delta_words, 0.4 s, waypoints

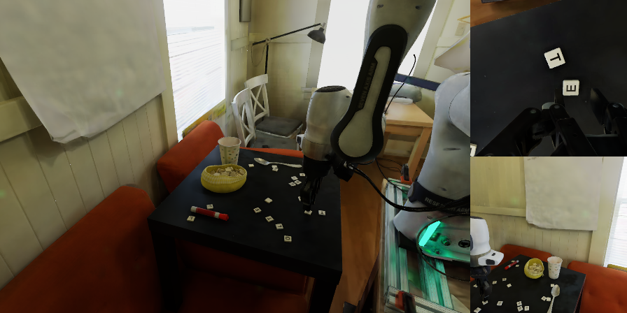R 227 484 612, 0 100 0, -56 0 -83, 34. Camera 520, 0 47 88, 100 -1 0

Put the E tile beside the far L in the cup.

R right 3 down 9 away 1 tipaway 0 close 1
